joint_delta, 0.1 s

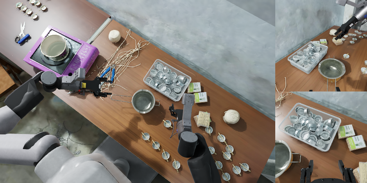R joints 50 39 -67 -110 90 46 -43, 465 -4 150, 54 39 -75, 58 -81 0, 59. L joints 65 47 -43 -118 -42 1 -48, 298 309 177, 64 -63 -44, -71 -71 -1, 55. Camera 202 28 1034, 20 19 -96, 68 -73 0

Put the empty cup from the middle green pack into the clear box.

R496510505493500502502501 L500500500500500500500502
